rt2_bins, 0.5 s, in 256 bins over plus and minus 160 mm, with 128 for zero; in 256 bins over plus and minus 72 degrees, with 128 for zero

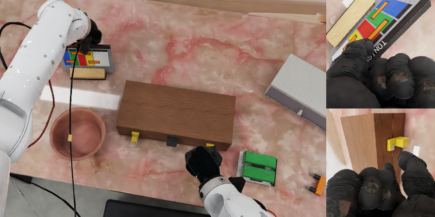R 309 -110 93, 31 -18 -94, -72 -69 -10, 22, tips 13 -130 196, 9 -165 196, 8 -122 129, 21 -120 123, 31 -118 111. L 599 300 89, -36 -1 -93, 93 11 -36, 5, tips 2 132 183, -4 155 185, -1 122 126, 9 123 120, 18 125 100. Camera 85 -24 957, 38 6 -93, 15 -99 0

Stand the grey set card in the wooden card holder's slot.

0 128 128 128 128 128 128 200 128 128 128 128 128 128 128 128 128 128 128 128 128 128 128 128 128 128 128 128 128 210 126 126 129 127 130 129 128 128 128 128 128 128 128 128 128
